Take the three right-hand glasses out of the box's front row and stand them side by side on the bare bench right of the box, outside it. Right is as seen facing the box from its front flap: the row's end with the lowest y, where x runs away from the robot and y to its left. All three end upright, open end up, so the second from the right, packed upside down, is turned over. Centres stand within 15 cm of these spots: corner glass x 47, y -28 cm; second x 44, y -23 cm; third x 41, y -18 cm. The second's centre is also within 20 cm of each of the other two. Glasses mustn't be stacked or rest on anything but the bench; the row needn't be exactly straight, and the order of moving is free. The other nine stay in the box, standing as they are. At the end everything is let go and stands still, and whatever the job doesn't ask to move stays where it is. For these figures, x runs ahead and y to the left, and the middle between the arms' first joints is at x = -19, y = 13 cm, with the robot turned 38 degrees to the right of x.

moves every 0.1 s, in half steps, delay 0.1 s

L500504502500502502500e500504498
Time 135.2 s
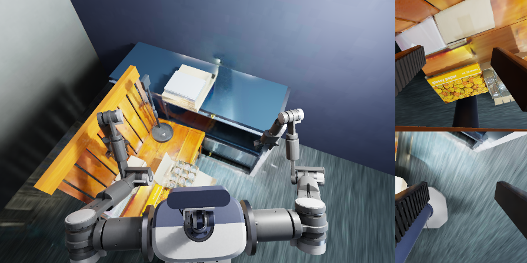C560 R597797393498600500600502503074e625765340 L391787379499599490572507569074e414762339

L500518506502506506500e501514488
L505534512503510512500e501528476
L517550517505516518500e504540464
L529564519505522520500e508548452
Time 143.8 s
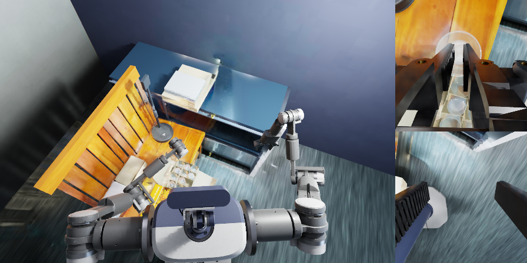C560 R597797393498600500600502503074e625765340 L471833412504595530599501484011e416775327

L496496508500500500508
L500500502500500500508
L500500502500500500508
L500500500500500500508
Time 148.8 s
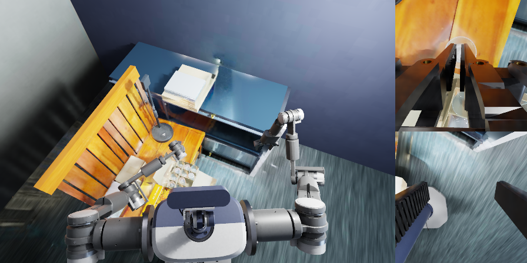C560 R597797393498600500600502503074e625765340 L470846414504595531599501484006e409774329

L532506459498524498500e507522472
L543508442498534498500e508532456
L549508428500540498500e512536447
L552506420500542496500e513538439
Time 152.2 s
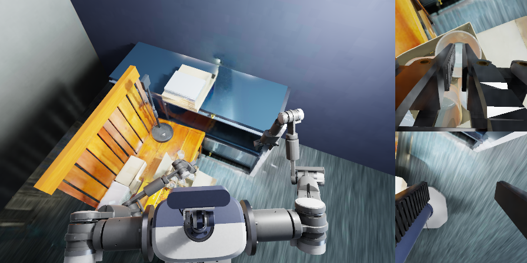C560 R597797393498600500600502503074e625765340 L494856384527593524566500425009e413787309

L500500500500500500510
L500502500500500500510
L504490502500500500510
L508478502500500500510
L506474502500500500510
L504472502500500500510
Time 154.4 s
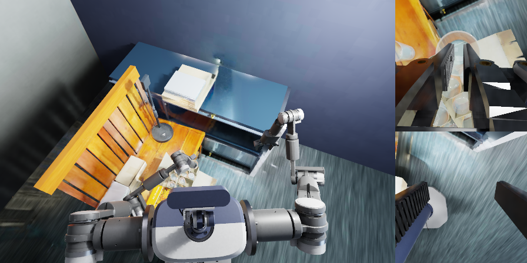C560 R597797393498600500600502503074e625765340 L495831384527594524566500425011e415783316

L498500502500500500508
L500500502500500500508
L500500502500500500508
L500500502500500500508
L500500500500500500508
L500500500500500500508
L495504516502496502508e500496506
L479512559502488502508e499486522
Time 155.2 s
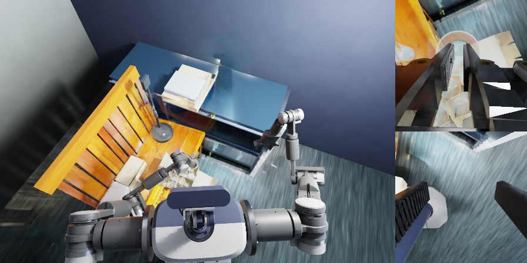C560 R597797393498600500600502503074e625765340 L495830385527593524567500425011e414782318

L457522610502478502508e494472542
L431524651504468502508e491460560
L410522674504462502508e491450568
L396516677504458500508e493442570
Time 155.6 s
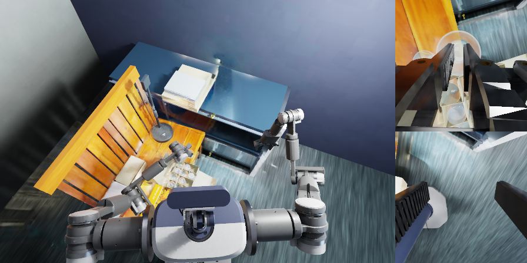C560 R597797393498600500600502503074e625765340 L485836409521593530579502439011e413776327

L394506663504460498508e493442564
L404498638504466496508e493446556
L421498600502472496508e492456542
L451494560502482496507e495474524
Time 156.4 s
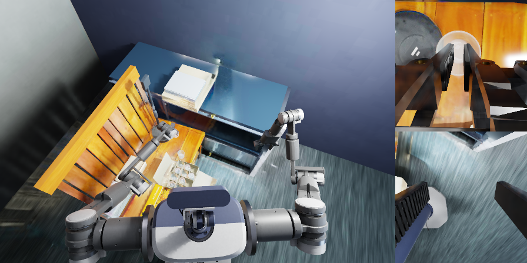C560 R597797393498600500600502503074e625765340 L460837446513591539595500468012e411762341

L500500502500500500507
L500500502500500500507
L500500500500500500507
L500500500500500500507
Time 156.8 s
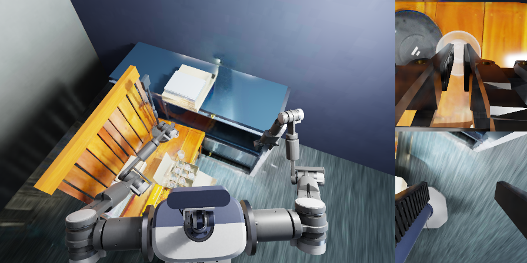C560 R597797393498600500600502503074e625765340 L460837446513591538595500468012e411762341

L500512498500500500507
L500524498500500500507
L498528496500500500507
L498528494500500500507e484496505
L498530494500500500507e480494509
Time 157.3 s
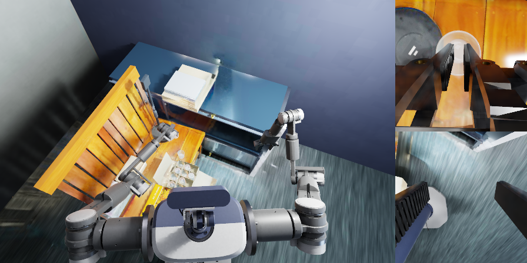C560 R597797393498600500600502503074e625765340 L460841446514591539595500468012e411763341

L492530498500500504507
L494518500500500502507
L498520498498500500507
L498526498500500500507
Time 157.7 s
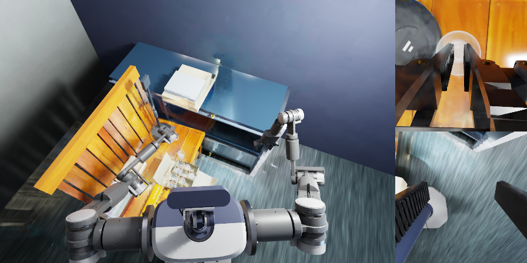C560 R597797393498600500600502503074e625765340 L459847445512591539595500468012e408762341

L498530496500500500507e490494506
L500528496500500500507e490490510
L492528498500502502507
L496524498500500502507
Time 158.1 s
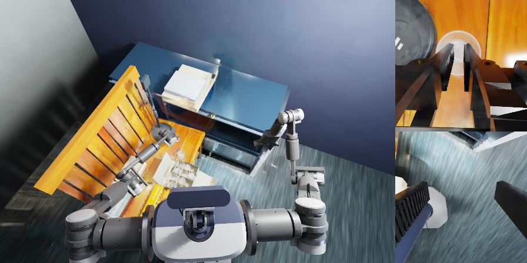C560 R597797393498600500600502503074e625765340 L460852445513591539595500468012e408762342

L498516502500500502507
L502512504498500500507
L500508504500500500507
L500506500500500500507e492490510
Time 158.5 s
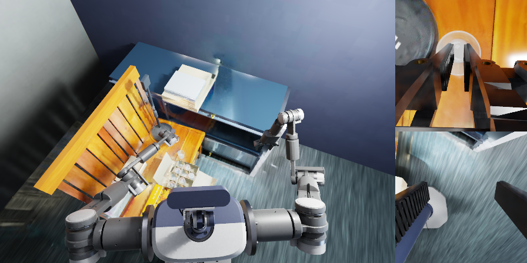C560 R597797393498600500600502503074e625765340 L459855445512591539595501468012e409761343

L500506498500500500496e492490510
L494502502
L496502500
hold
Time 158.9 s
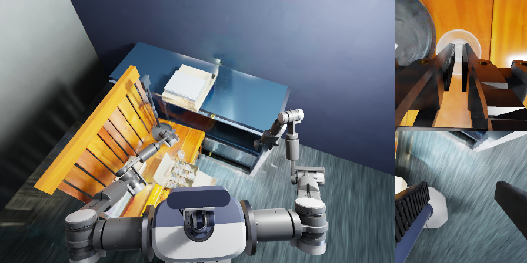C560 R597797393498600500600502503074e625765340 L460856446513591539595500468009e408760344

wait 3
L496498498
L490496494
L492486494
L496478494
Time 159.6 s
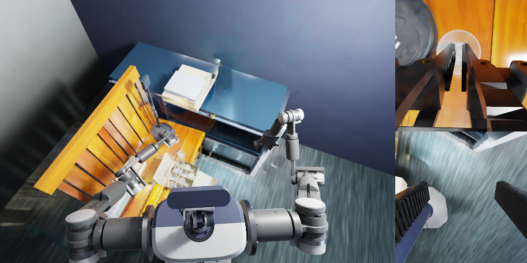C560 R597797393498600500600502503074e625765340 L459855445513591539595500468008e406760343

L500474498
L502474498
L502472500
L502476500
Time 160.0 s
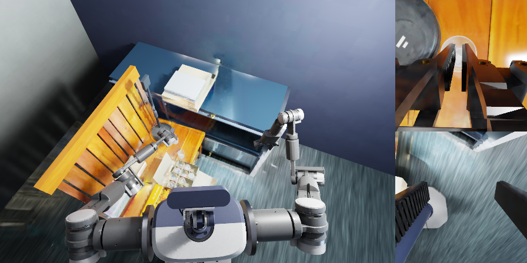C560 R597797393498600500600502503074e625765340 L459850444513591539595501468008e404761343

L500476502
L498472504
L500470506
L500470504
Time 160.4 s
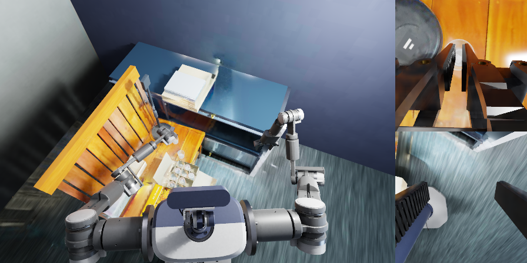C560 R597797393498600500600502503074e625765340 L459845444513591539595501468008e402760343

L500480504
L500492504
hold
hold
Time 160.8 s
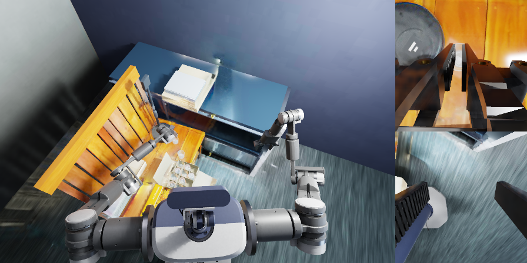C560 R597797393498600500600502503074e625765339 L459842444513591539595501468008e401760344

hold
R498502500e500500500
R490506500500494502500e498504498
R482514497498488506500e494508496
R472522495498484510500e490512492
R462528494497478512500e488514489
R452532492495474514500e487516487
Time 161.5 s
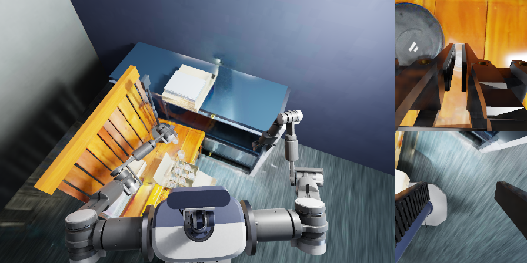C560 R593800393493600499599507513074e624767338 L459842444513591539595501468008e401760344

R445536487495472518500e483520485
R437540485497468522500e481524481
R429544481497464524500e479526477
R423544478499464528500e477526477
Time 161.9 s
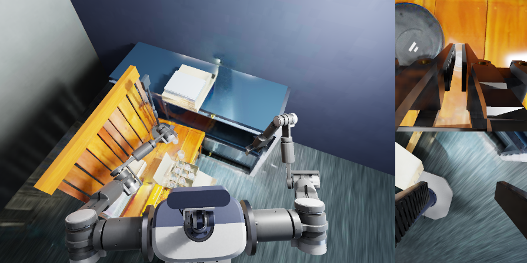C560 R580808391480598493591521537074e620771335 L459842444513591539595501468008e401760344

R415542474501464532500e475528473
R409542470503462532500e473528471
R405540470504462536500e471528469
R401538467504464538500e470530467
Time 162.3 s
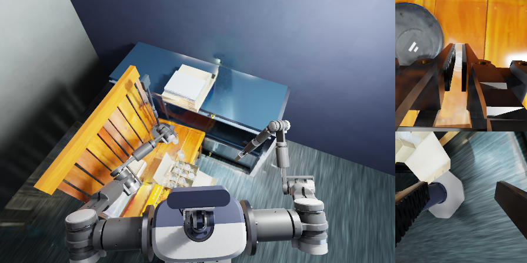C560 R562816386460590487568539562074e615777329 L459842444513591539595501468008e401760344

R400534463506468540500e468530464
R397528465510470543500e468530460
R398524463512474543500e466528458
R399520465514478545500e466528456
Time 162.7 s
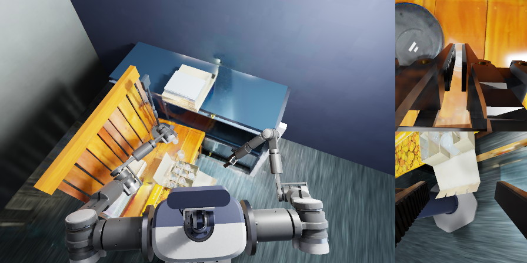C560 R540822380437575480535550579074e608783322 L459842444513591539595501468008e401760344

R403516470516482547500e466526454
R409512470516488545500e464524454
R413510474518492543500e464522452
R419510478518496539500e464520452
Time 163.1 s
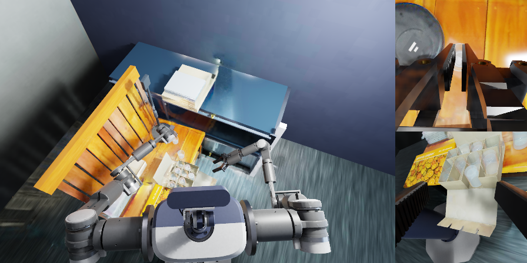C560 R519825375418553480507544589074e601788312 L459842444513591539595501468008e401760344

R425510483518502537500e466518452
R431510487520506537500e466516450
R440514489519510533500e466514450
R448516494517514527500e466510452
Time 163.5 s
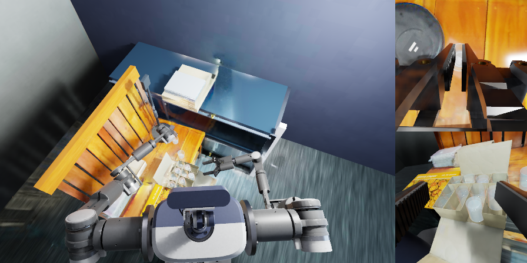C560 R504826373405530489498528596074e594791302 L458842444513591539595501468008e401760344

R454518494517516523500e468508452
R460522494515518521500e470506455
R466528496513518517500e470504459
R472532497511518513500e472502461
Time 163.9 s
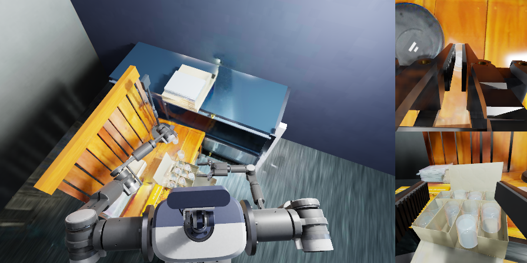C560 R495830373401514505507514599074e588793293 L458842444513591539595501468008e401760344

R476532497512520511500e474502461
R480534495510520506500e476500461
R484536491506518504500e476500465
R488536491506516502500e479498469
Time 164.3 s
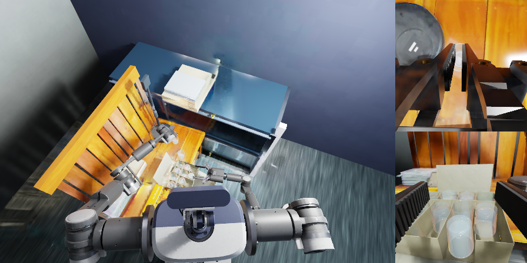C560 R490837373402506520521505598074e582793285 L458842444513591539595501468008e401760344

R490534492504516500500e481498473
R492530492502514500500e483498475
R494526490502510500500e487498481
R496522492502508498500e491498488
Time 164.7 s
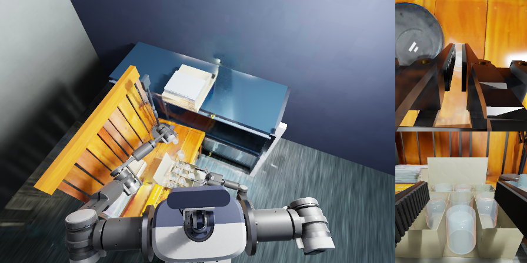C560 R489843372405505531531501595074e579793280 L458842444513591539595501468008e401760344

R496518494502506498500e492498490
R496510496e496500496
Re498500500
hold
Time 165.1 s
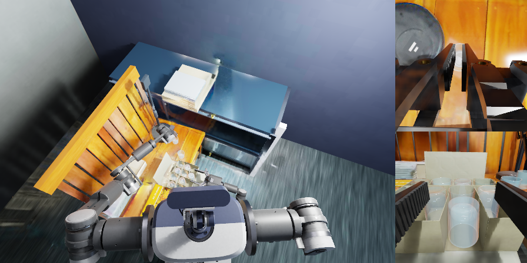C560 R488846371406505535535500594074e577793278 L459841444513591539595501468008e401760344

hold
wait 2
R498502502500500500479
R498504504500500500479
R498504504500500500486
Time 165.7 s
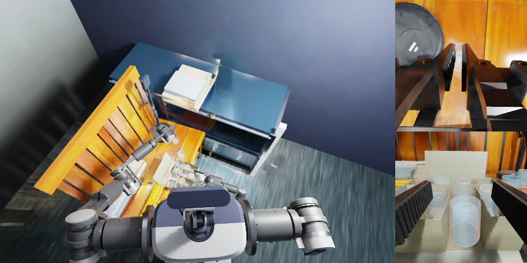C560 R488847371406505535535500594059e577793278 L458841444513591539595501468008e401760344

R496502504
R496502504
R498502504
R498502504e512502507
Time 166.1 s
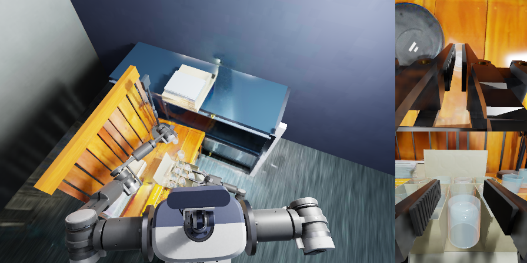C560 R487848372406505535535500594051e577793279 L458841444513591539595501468008e401760344

R498502504e512502507
R498504500
R498504502
hold
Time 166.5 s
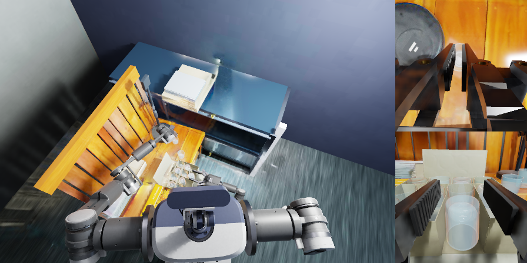C560 R487848373406505535535500594051e578793281 L458841444513591539595501468008e401760344

R500504500
R500504500
R500504500
R500504500
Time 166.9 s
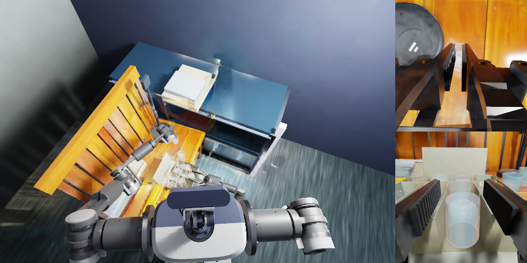C560 R487849372406505535535500594051e578793281 L459841444513591539595501468008e401760344

R500504500
Re512502503
Re512502501
hold
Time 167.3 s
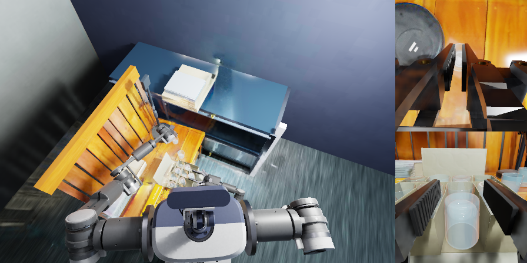C560 R487849373407505535535500594051e578793282 L459841444513591539595501468008e401760344

hold
hold
R502502502
R502504502
R502504502
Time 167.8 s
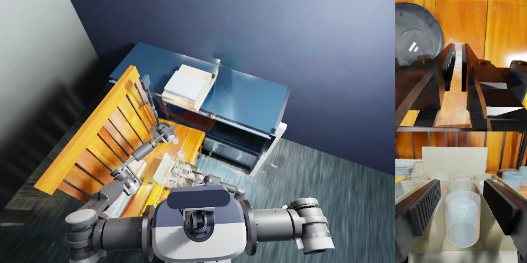C560 R487850373406505535535500594051e579793282 L459841444513591539595501468008e401760344

hold
hold
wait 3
R500500500500500500495
R500500500500500500495
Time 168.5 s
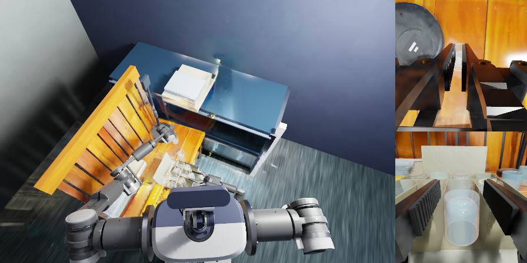C560 R487850373406505535535500594051e579793283 L459841444513591539595501468008e401760344

R500500500500500500495
R500500500500500500490
R500500500500500500495
R500500500500500500490
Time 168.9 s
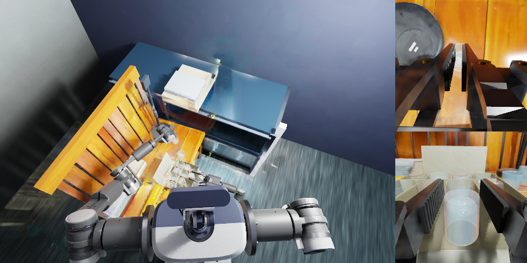C560 R487850373406505535535500594042e579793283 L459841444513591539595501468008e401760344

R500500500500500500490
R500500500498500500495
R500500500498500500495
R500498498500500500495
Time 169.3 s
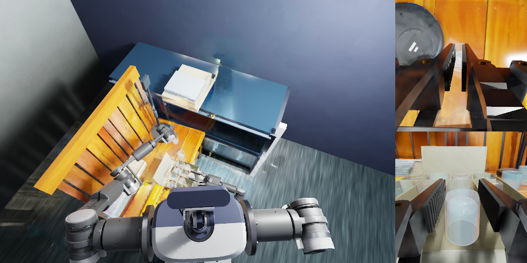C560 R487850373406505535535501594039e579793283 L459841444513591539595501468008e401760344

R500494496500500500505
R502486496
R504480494
R506476494
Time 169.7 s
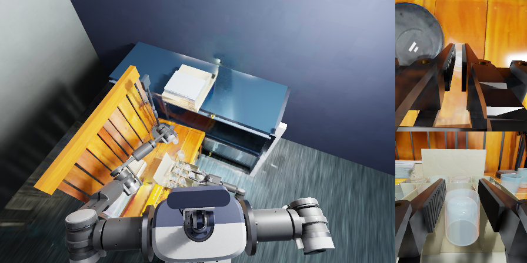C560 R487848373406505535535500594039e580793281 L459841444513591539595501468008e401760344

R506474494
R506474494
R506474496
R506480496
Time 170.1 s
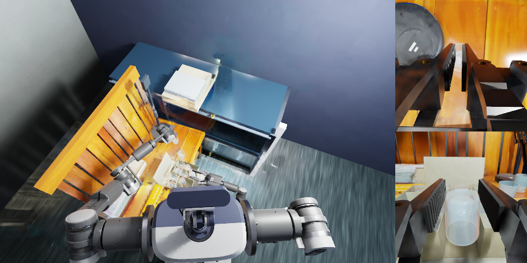C560 R489842372406505535535500594039e582793276 L459841444513591539595501468008e401760344

R504478496
R504474496
R502472496
R502472496
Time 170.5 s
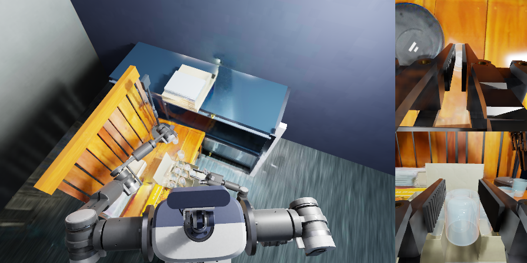C560 R490837372406505535535500594039e584794273 L459841444513591539595501468008e401760344

R504472496e519500485
R502484498e516500493
R500496498
hold
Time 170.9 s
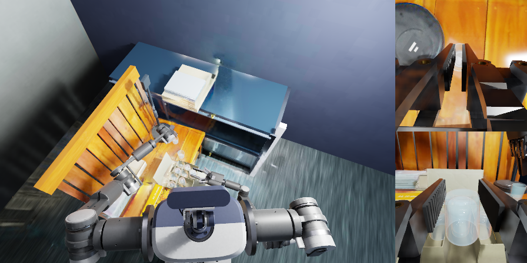C560 R490833372406505535535500594039e586794270 L459841444513591539595501468008e401760344

hold
hold
R507502516e503502516
R529502563500498500500e513504565
R553498615e525500617
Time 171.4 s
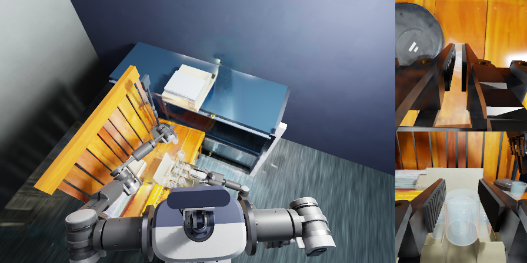C560 R491834374406505534534501594039e587794274 L459841444513591539595501468008e401760344

R571484649502498498500e531492644
R571468645e530482638
R551470604e520482593
R522482549e508490540
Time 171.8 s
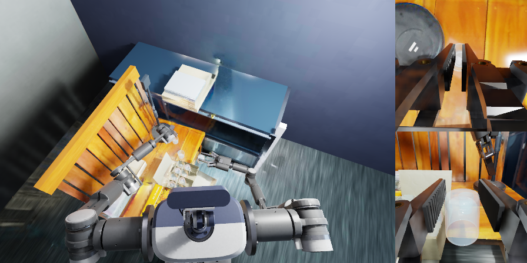C560 R505830400406506533533500594039e592792297 L459841444513591539595501468008e401760344

R506496510
R500500500
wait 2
R500500500478502509500
R500500500457504516500
